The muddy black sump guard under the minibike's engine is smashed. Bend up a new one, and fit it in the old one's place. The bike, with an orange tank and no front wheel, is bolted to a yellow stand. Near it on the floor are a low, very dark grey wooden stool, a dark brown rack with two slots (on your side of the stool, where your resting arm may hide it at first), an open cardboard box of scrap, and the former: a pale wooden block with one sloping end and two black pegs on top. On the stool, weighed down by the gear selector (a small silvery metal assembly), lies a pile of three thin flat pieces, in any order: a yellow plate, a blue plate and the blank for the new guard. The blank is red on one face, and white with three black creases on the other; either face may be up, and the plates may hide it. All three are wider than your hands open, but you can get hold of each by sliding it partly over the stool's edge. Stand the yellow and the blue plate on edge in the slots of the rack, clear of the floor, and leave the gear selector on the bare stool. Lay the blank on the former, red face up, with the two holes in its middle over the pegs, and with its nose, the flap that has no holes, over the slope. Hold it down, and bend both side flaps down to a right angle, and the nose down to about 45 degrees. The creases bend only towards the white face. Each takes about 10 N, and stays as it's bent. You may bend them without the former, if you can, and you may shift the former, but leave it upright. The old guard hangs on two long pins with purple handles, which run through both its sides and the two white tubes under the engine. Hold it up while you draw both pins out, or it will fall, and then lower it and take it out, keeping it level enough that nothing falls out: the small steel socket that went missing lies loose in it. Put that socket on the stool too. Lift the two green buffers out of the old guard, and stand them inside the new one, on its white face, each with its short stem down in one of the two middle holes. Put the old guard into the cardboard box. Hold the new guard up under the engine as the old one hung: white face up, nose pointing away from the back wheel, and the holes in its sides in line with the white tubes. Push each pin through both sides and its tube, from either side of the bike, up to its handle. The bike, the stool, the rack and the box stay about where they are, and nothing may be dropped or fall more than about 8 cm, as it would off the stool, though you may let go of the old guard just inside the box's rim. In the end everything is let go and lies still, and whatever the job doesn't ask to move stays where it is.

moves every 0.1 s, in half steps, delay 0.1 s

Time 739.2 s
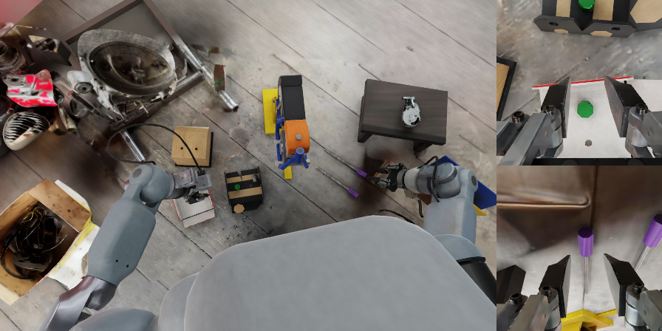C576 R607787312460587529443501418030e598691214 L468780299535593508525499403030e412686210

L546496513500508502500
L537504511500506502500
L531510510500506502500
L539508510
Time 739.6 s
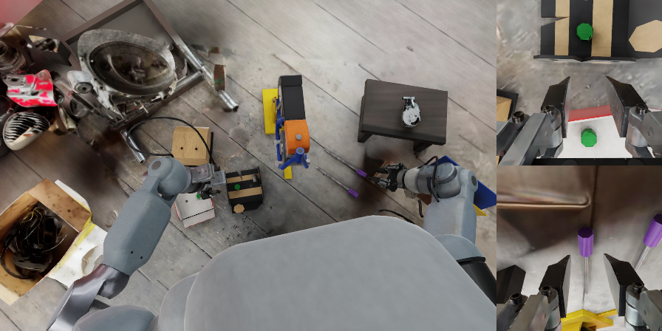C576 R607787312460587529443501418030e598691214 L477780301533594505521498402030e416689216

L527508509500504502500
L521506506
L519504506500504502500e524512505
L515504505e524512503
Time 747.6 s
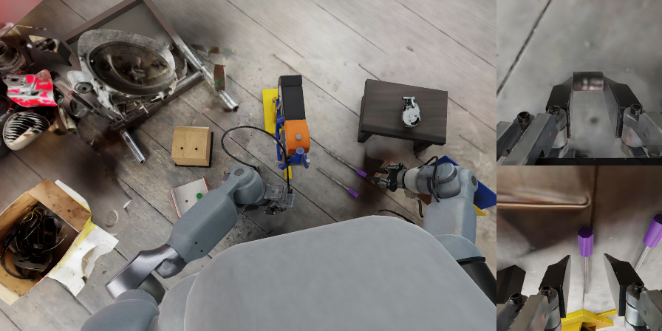C576 R607787312460587529443501418030e598691214 L530791286541591492484499401025e438698229

L500516500
L498516500
L502514498
L506512499
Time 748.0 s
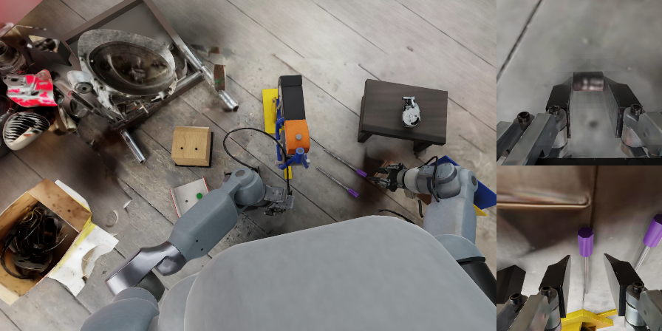C576 R607787312460587529443501418030e598691214 L530794286540591492484499401025e438697231

L506510499
L506506499e497498514
L506500499e495496513
hold
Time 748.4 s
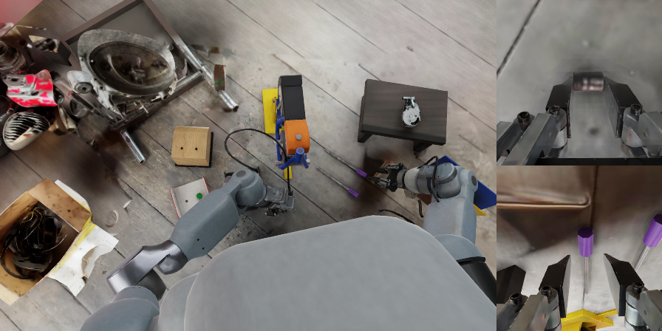C576 R607787312460587529443501418030e598691214 L531796286541591492484499401025e439697232

hold
hold
hold
L500500500500500500514
L500500500500500500514
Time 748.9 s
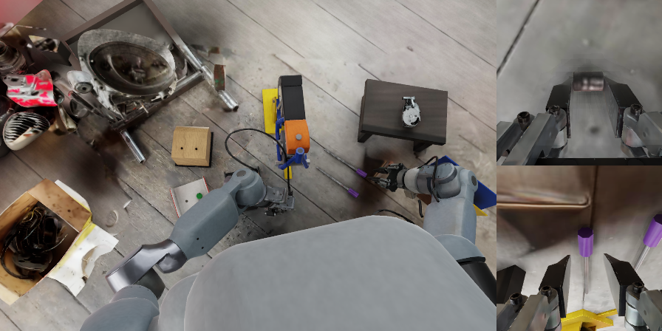C576 R607787312460587529443501418030e598691214 L531796286541591492483499401025e438697232

L500500500500500500512
hold
hold
hold
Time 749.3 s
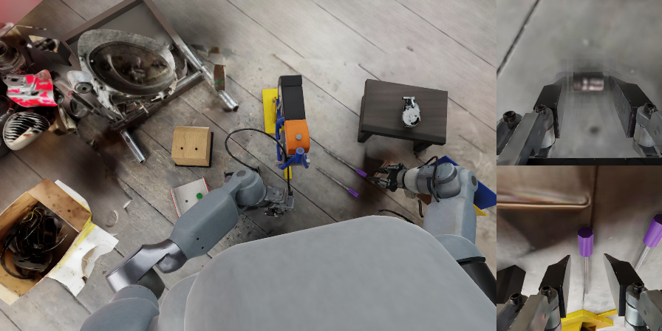C576 R607787312460587529443501418030e598691214 L531796286541591492483499401037e437697232

hold
L482470507
L465440512
L453438530502494502500
L453452540502488502500
L452462539502488502500
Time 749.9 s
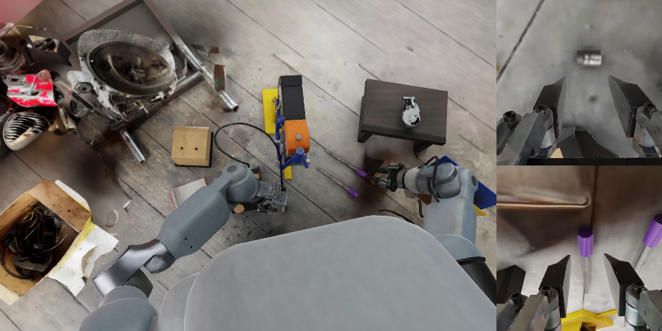C576 R607787312460587529443501418030e598691214 L524787288540592492486498401037e431695232

L440476537502488502500
L436484534501486504500
L429490531501484506500
L460492519500490502500
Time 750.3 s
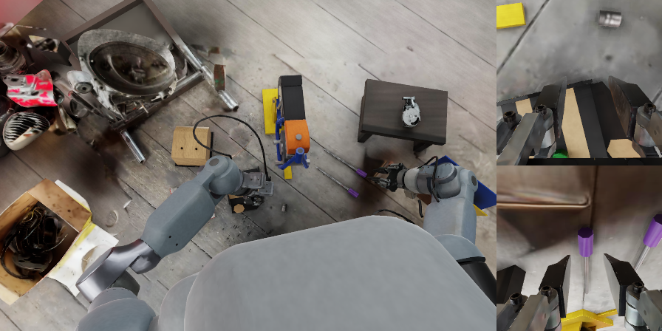C576 R607787312460587529443501418030e598691214 L511783295537593496495498400037e425692231

L458496516500490502500
L446500516500486502500
L431502521501484504500e485496475
L455502512499490504500e496502479
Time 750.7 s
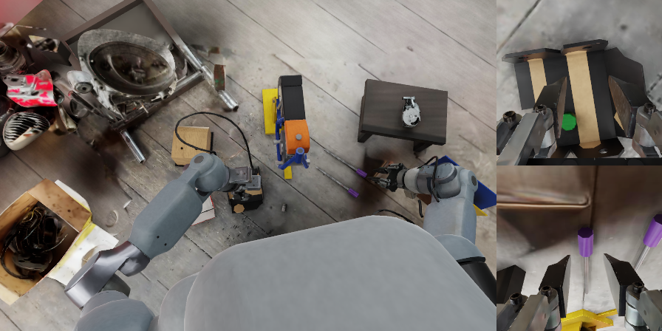C576 R607787312460587529443501418030e598691214 L501783299535594500504498400037e421691229

L470498508500492502495
L469500510500492502495
L466502510500492502500
L472502507500492502500
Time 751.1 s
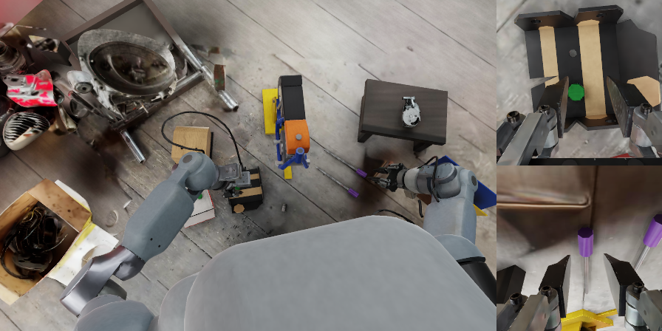C576 R607787312460587529443501418030e598691214 L493782302534594502510499400033e419690226

L477502504500494502500
L483500503
L485500503500496500500e509506485
L485500503e511508484
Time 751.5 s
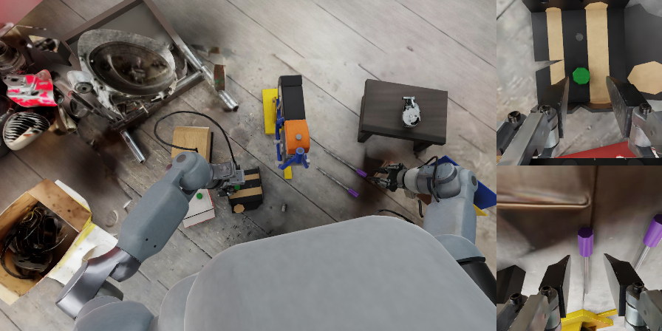C576 R607787312460587529443501418030e598691214 L488783303532595503514499401033e418690225

L489500502500496500500
L489500504500496500500
L494500501
hold
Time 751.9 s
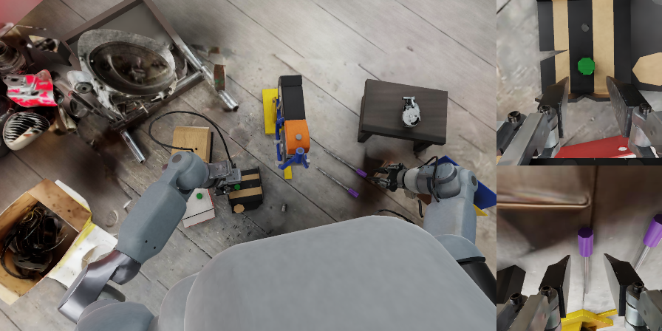C576 R607787312460587529443501418030e598691214 L486782304532595504516499401033e419691223

hold
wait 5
L506520501
L512536502
L513534498
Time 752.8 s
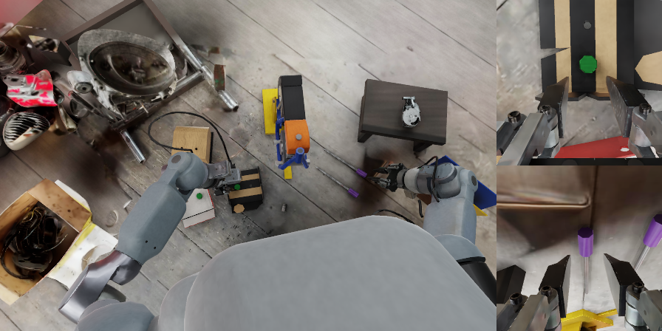C576 R607787312460587529443501418030e598691214 L486785304532595504516499401033e420691223

L511528496
L511526498
L513524498
L509518498
